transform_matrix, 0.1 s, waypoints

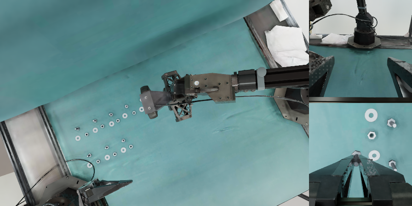R 185 -11 81, 2 18 -98, 99 -12 0, 3. L 8 183 307, 3 -100 3, -100 -3 1, 62. Camera 136 75 760, 10 -5 -99, -42 -91 0
right matrix: 0.123 0.992 0.020 0.185 0.977 -0.124 0.175 -0.011 0.177 -0.002 -0.984 0.081; gripper: 0.003
left matrix: 0.004 -1.000 0.030 0.008 0.033 -0.030 -0.999 0.183 0.999 0.005 0.033 0.307; gripper: 0.062

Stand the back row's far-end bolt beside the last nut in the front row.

right matrix: 0.142 0.990 0.023 0.169 0.975 -0.144 0.168 0.036 0.169 -0.001 -0.986 0.079; gripper: 0.000
left matrix: 0.003 -1.000 0.030 0.008 0.034 -0.030 -0.999 0.183 0.999 0.004 0.034 0.308
